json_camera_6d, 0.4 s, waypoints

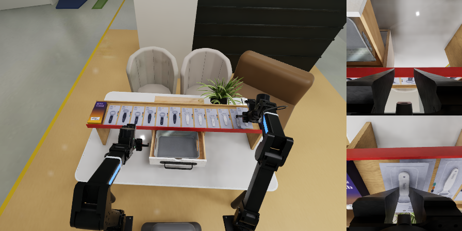R 430 28 1045, -1 25 97, -100 -5 1, 17. L -206 143 932, -1 0 100, -100 -4 -1, 31. Camera 1095, 3 -63 -77
{"right": {"position": [0.430, 0.028, 1.045], "rotation": [-0.054, 0.968, -0.245, -0.999, -0.053, 0.008], "gripper": 0.017}, "left": {"position": [-0.206, 0.143, 0.932], "rotation": [-0.041, 0.999, 0.001, -0.999, -0.041, -0.011], "gripper": 0.031}}

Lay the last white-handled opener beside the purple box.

{"right": {"position": [0.483, 0.025, 1.079], "rotation": [-0.036, 0.968, -0.249, -0.999, -0.042, -0.018], "gripper": 0.000}, "left": {"position": [-0.205, 0.143, 0.932], "rotation": [-0.042, 0.999, 0.001, -0.999, -0.042, -0.011], "gripper": 0.032}}
